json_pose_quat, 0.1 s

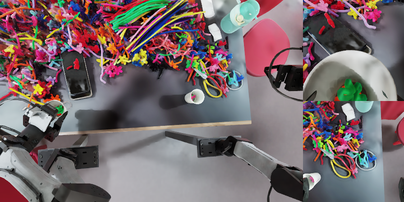R 269 -349 325, 49 1 -87, 2 -100 -1, 98. L 177 332 106, 66 -50 -56, -56 -82 7, 55. Camera 148 189 854, 7 -23 -97, -4 -97 23
{"right": {"position": [0.269, -0.349, 0.325], "rotation": [0.005, -0.967, -0.007, -0.255], "gripper": 0.098}, "left": {"position": [0.177, 0.332, 0.106], "rotation": [0.168, 0.848, -0.244, 0.439], "gripper": 0.055}}

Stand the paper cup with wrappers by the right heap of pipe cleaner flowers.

{"left": {"position": [0.196, 0.286, 0.127], "rotation": [0.215, 0.791, -0.398, 0.412], "gripper": 0.052}}
